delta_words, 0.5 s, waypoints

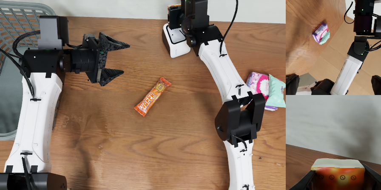R 123 688 592, -25 49 84, 96 5 26, 44. L -51 571 320, 85 44 28, 24 -80 55, 79. Camera 888, 1 93 36, 100 -1 0

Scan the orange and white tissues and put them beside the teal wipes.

R right 8 down 1 away 6 tipaway 1 tipright 2 close 7 L up 6 near 2 tipaway 1 open 1
